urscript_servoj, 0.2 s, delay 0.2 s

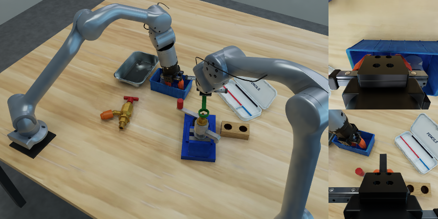R joints 59 102 -72 26 -24 31, 319 -74 188, 60 22 -77, 34 -94 0, 14. L joints -35 138 -113 53 -4 143, 430 76 29, 11 -18 -98, 0 98 -18, 45. Camera -380 -279 863, 61 30 -74, 45 -89 0
servoj([1.0320, 1.7857, -1.2552, 0.4606, -0.4194, 0.5483]) # right
rq_move(215) # right
servoj([-0.6082, 2.4120, -1.9737, 0.9335, -0.0668, 2.5031]) # left
rq_move(130) # left

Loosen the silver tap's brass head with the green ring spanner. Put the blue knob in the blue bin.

rq_move(255) # right
servoj([-0.6093, 2.3997, -1.9847, 0.9535, -0.0691, 2.5021]) # left
rq_move(128) # left
